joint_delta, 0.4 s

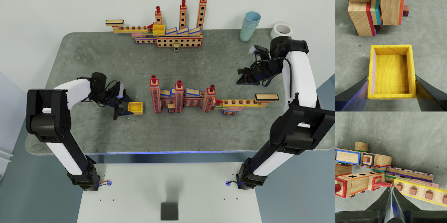R joints -11 95 92 -77 -31 -14, 343 -285 194, 22 46 -86, 14 -89 -44, 0. L joints -3 104 62 -43 45 85, 318 163 47, 1 -71 -70, -100 -1 0, 52. Camera -125 -9 823, 48 1 -88, -1 -100 -1

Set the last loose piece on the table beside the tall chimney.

L500521490526500508458
